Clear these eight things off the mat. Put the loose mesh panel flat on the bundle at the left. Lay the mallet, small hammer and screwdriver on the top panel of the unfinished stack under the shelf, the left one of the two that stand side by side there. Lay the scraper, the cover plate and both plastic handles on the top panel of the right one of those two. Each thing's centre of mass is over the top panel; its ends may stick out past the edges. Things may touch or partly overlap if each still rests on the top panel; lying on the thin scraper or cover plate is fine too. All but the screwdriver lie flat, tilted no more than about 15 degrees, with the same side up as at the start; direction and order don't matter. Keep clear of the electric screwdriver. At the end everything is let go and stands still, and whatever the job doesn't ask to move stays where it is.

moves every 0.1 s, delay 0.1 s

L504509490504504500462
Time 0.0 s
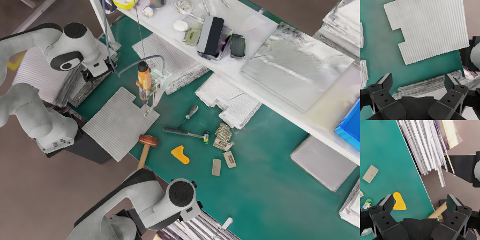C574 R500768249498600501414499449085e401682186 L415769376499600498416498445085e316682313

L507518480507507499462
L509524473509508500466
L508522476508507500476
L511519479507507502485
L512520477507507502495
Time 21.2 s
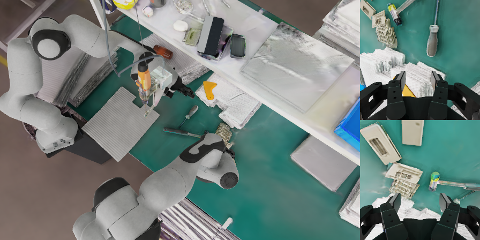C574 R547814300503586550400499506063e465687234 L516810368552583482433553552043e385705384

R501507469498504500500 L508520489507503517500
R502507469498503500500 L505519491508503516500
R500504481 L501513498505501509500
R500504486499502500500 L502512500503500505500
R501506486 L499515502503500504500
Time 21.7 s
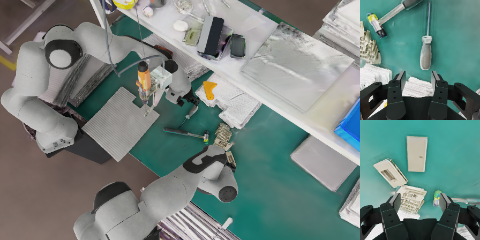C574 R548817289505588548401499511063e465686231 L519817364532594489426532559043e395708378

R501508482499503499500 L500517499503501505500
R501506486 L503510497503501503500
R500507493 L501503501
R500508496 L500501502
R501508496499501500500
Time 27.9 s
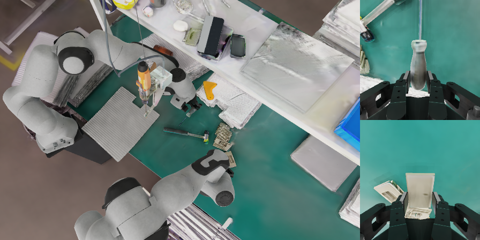C574 R549829284507588546401500515039e471690234 L522828362527596491427526563026e403715377

L498494500
L499497499
hold
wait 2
R505486511500501500490 L490480502495499495490
R509472523 L481461506491499489490
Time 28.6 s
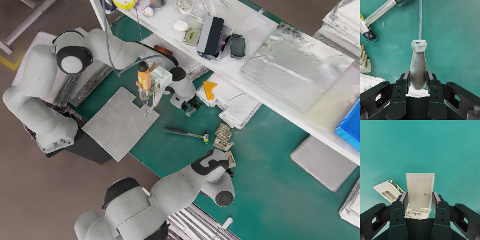C574 R549827284507589546401500516039e470689234 L522825361529595489427529562026e398712378

R511472527500502500490 L471458512491499489490
R507485519 L470471511494498492490
R507495512 L478477504494499493490
R506496509 L488485500497499496490
R508491516501502500490 L483485508500498498490
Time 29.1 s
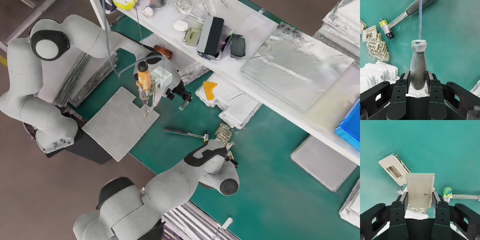C574 R553817295508588546402500517039e467688235 L510808367543588480431547556026e382702384

R509490519 L481483509501497499490
R509490517 L482485507
R508491518500501500490 L481487512503498501490
R510490519500502500490 L481487511504497502490
R513484529500502500490 L476481516506496503490
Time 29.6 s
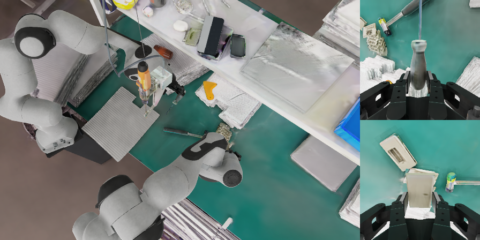C574 R557811304510588547402500521039e467689237 L501801372544588485429545554026e373694380

R512485531500502500490 L475480519508495504490
R512489527500502500490 L479483520508496504490
R513489527500502500490 L480483520508496504490
R514489528500502500490 L482483523508496503490
R514489529499502500490 L484483524508497502490
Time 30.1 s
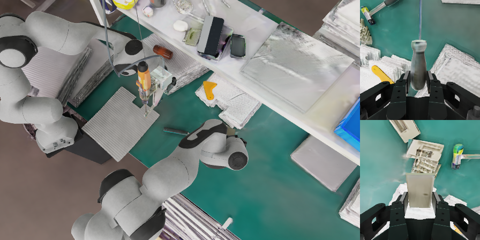C574 R563803319512588547403500524039e468692242 L490791384539592502422531554026e365684368

R514491529499503500490 L487483525507498500490
R514492529 L488483526506498500490
R515495530500502500490 L489487529506499499490
R516496529500503501490 L491490529507499498490
R516501530499503500490 L494504525506499497490
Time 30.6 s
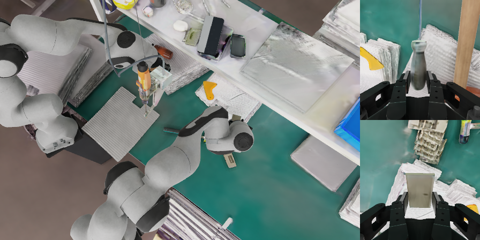C574 R570799334513588545404500529039e470699249 L485784399540591515421526556026e361680360

R514505528 L496515520505500497490
R510506518499501500490 L499516510
R507510510 L501510505
R505511507500501501490 L501506503
R505514510 L502507500
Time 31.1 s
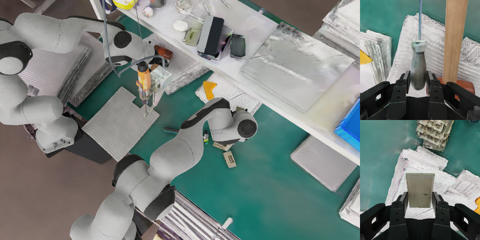C574 R574802343514589544405500531039e474706255 L483789404541589518422525557026e362681362

R505512509 L501507501
R504506506 L500504502
R502505503
R502507502
R502509503
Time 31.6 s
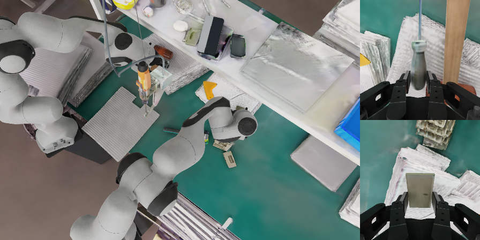C574 R574807345514589543405500531039e475710257 L483792404542589518422525557026e363682363

R502508503
R501507502
R501504502 L500500500500500500517
R502502501 L500500500500500500517
R502501501501501500520 L500500500500500500517
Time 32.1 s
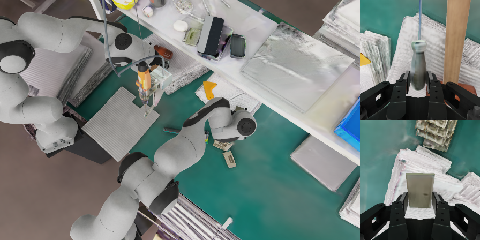C574 R575809346514589543405500531039e476711258 L483791404542589518422525557034e363682363

R501501501501501500520 L500499500500500500509
R501501502501500500520
R500501502501500500513
R501500501
hold
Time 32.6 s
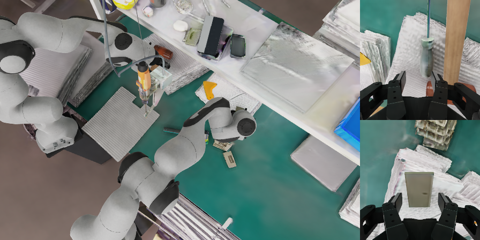C574 R575809346514589544405500532059e476712258 L483791404542589519422525557043e363681363

hold
hold
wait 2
L500488495503502500500
L500476489505505500500
L504482480509510500500
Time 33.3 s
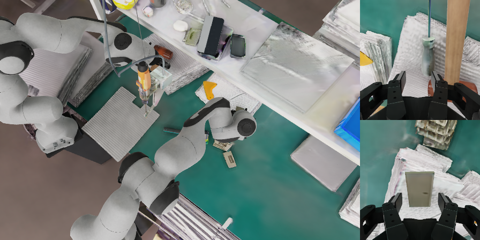C574 R575809346514589544405499532059e476712258 L484786403543588520424523561043e364681361

L509497474511513500500
L515510472509514498492
L516513477510514498492
L516517478509514497495
L517518477507513497500
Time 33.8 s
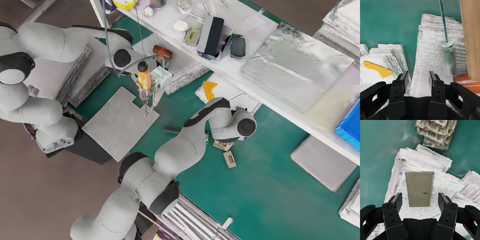C574 R575809346514589544405499532059e476712258 L490790388550583524444511582035e368680356

L516518478505513496500
L516518478505513496500
L513520476502512495500
L513519476500512495500
L512518476498513494500
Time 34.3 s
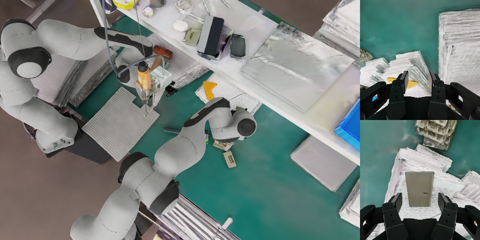C574 R575809346514589544405499532059e476712258 L497800374560578515466508594035e377687366

L511519475496513494500
L511518473494513494500
L511517473493513494500
L511516473493514495500
L511515471493515495500
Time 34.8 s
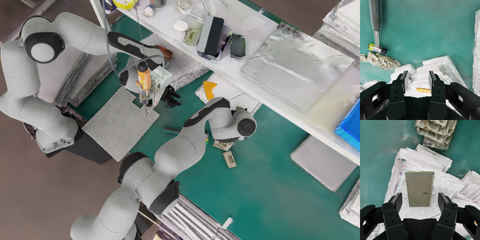C574 R575809346514589544405499532059e476712258 L502809360569572491491521597035e382701382

L513513470495516496500
L515511470497516496500
L516510471499517497500
L517510471500517497500
L518510472502517498500
